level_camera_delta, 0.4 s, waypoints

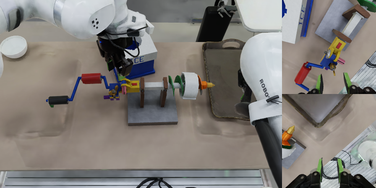R 317 579 328, 0 100 0, 71 0 -71, 31. L -68 609 440, 1 100 -8, 66 -7 -75, 44. Camera 858, 1 86 51, 100 -2 0

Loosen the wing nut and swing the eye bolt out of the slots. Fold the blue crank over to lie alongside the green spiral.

R500500500500500500501 L438494490489426503501
